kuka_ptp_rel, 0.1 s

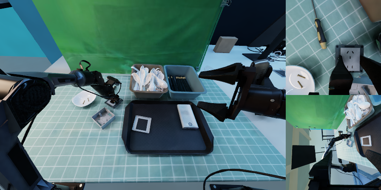R joints -6 49 -43 72 62 3, 221 -136 323, 54 78 -31, -13 -28 -95, 99. L joints -9 113 -74 -14 37 33, 424 202 38, 27 -18 -95, -53 -85 1, 51. Camera 16 32 521, 68 -1 -73, 1 -100 2

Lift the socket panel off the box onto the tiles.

R: GRIP(99.8)
L: PTP_REL {A1 0.01, A2 -0.03, A3 -0.13, A4 0.19, A5 0.19, A6 -0.46}
L: GRIP(40.1)
